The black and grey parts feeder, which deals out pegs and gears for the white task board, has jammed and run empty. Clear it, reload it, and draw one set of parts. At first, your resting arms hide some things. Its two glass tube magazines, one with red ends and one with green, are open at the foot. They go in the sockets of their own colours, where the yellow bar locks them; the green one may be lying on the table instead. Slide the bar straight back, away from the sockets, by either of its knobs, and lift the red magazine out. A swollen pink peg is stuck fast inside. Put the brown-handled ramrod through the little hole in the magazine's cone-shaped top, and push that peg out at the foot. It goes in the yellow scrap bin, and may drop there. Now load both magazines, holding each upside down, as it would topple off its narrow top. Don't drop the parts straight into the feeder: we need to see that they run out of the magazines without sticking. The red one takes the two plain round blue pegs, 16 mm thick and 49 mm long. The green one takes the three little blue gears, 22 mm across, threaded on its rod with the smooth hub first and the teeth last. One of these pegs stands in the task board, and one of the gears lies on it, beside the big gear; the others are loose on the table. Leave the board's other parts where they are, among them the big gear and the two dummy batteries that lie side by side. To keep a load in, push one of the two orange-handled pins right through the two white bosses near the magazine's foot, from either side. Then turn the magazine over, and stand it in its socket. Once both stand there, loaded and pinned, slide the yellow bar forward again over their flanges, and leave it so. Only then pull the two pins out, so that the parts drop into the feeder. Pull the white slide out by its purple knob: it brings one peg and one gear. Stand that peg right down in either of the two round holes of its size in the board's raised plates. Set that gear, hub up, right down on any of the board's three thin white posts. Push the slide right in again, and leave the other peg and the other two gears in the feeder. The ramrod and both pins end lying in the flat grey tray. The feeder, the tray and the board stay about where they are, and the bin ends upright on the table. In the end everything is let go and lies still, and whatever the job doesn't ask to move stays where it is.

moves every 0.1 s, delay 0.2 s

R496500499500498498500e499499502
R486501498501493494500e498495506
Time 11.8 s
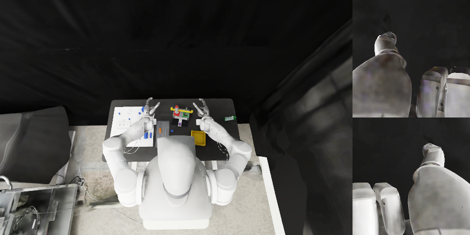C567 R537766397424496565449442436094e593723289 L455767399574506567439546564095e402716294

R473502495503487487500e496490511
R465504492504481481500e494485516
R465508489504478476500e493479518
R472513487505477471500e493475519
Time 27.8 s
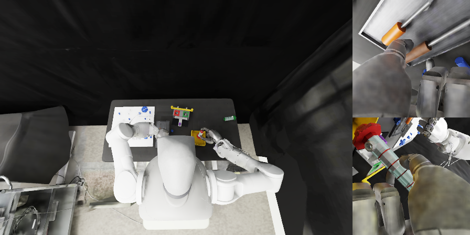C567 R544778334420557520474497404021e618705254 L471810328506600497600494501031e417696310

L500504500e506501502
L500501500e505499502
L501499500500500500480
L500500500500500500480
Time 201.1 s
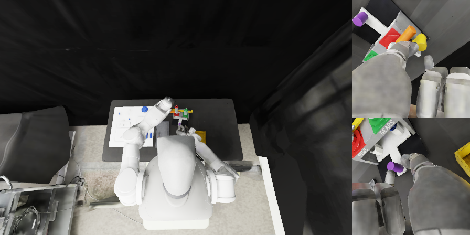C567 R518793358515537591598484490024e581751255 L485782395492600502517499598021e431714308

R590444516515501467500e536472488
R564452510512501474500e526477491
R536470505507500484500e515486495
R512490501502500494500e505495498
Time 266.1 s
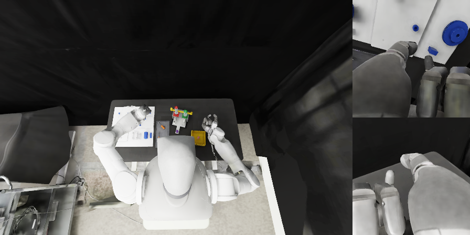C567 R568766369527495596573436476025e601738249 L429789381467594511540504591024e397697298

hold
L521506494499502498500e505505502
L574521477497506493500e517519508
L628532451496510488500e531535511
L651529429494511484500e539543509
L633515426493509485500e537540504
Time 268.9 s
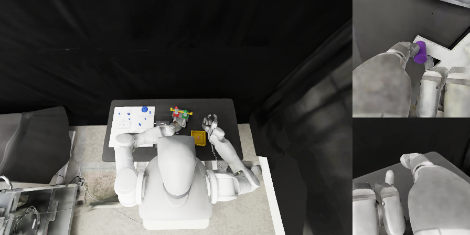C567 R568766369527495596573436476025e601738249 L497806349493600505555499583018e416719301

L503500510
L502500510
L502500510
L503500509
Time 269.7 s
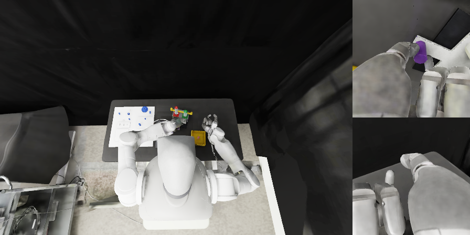C567 R568766369527495596573436476025e601738249 L499806357493600506555499583018e422719304

L503500510
L502500509
L502500509
L502500506
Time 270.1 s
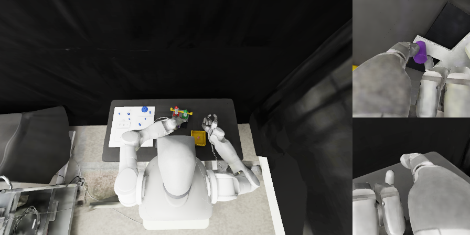C567 R568766369527495596573436476025e601738249 L500806362493600506555499583018e425718305

hold
L500500500500500500517
L500500500500500500517
L499500500500500500515
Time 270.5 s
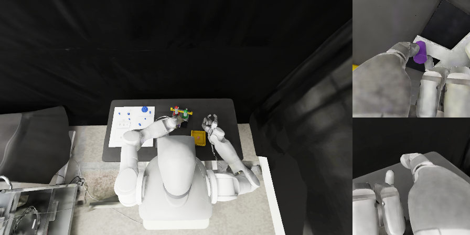C567 R568766369527495596573436476025e601738249 L500806364493600505556499583018e427718305

hold
hold
hold
hold
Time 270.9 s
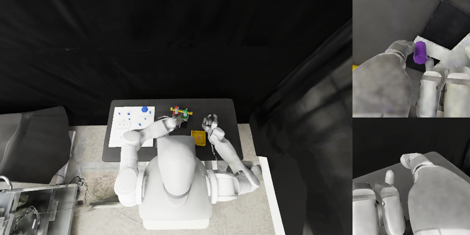C567 R568766369527495596573436476025e601738249 L500806364493600505556499583030e426718305

L500494498500500500523
L499489497500500500523
L497486498500500500512
L497486497
L498486498
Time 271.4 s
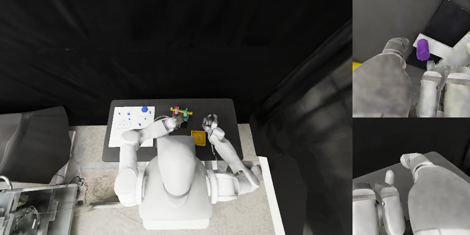C567 R568766369527495596573436476025e601738249 L500803362493600505556500583051e424717305

L498487498
L497489495
L495490493
L495490492
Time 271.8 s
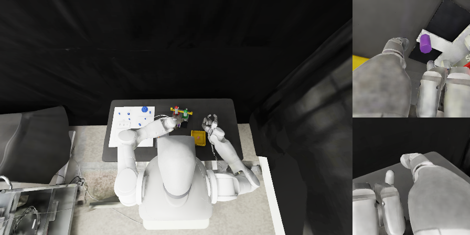C567 R568766369527495596573436476025e601738249 L500798360494600505556500583052e421715305

L495490492
L495490492
L495490492
L497494495
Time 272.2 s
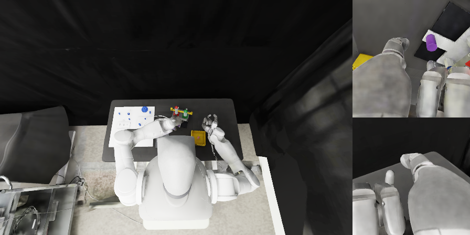C567 R568766369527495596573436476025e601738249 L498794357494600505556500583052e416713304

L498498499
hold
hold
hold
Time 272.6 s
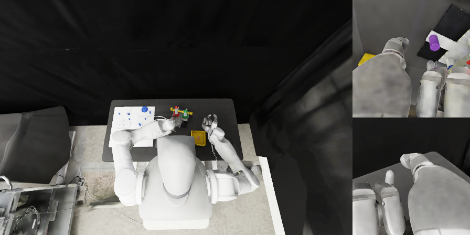C567 R568766369527495596573436476025e601738249 L497792355493600505556500583052e414712304

hold
hold
hold
hold
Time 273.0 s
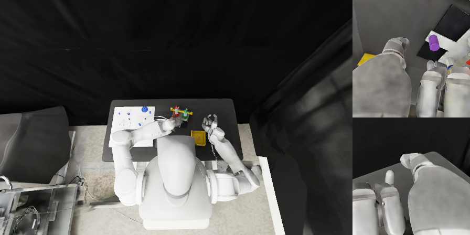C567 R568766369527495596573436476025e601738249 L497792355493600505556500583052e413712304

hold
hold
hold
hold
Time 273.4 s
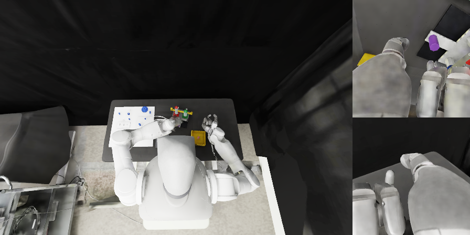C567 R568766369527495596573436476025e601738249 L497792355493600505556500583052e413712304

hold
hold
hold
hold
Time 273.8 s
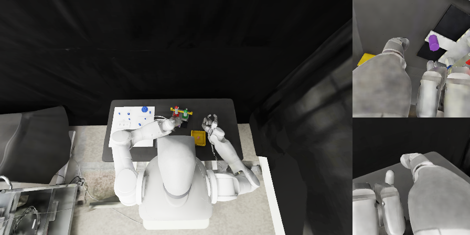C567 R568766369527495596573436476025e601738249 L497792355493600505556500583052e413712304

done
